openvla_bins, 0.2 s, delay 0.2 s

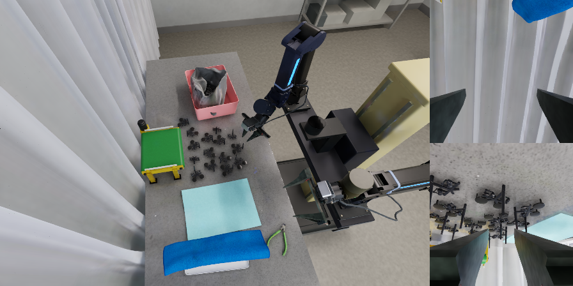R 148 -25 1022, -52 74 43, 61 67 -42, 31. L 233 175 652, -98 20 -1, 18 87 -45, 86. Camera 934, 0 -54 -84

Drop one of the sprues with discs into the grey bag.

128 131 131 128 128 128 92 128 128 128 128 128 128 255
